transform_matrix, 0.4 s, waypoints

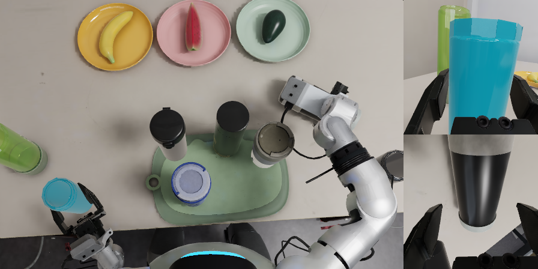R 368 -274 98, 35 -18 -92, 81 -44 39, 82. L 175 303 106, 78 50 38, 54 -84 1, 64. Camera 76 16 939, 27 0 -96, -1 -100 0
right matrix: 0.478 0.805 0.350 0.368 0.878 -0.442 -0.182 -0.274 0.008 0.395 -0.919 0.098; gripper: 0.082
left matrix: -0.321 0.542 0.777 0.175 -0.198 -0.840 0.504 0.303 0.926 0.008 0.377 0.106; gripper: 0.064

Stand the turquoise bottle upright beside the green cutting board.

right matrix: 0.480 0.804 0.352 0.376 0.877 -0.447 -0.175 -0.278 0.017 0.392 -0.920 0.080
left matrix: -0.318 0.543 0.777 0.175 -0.196 -0.840 0.506 0.303 0.928 0.008 0.374 0.106; gripper: 0.082
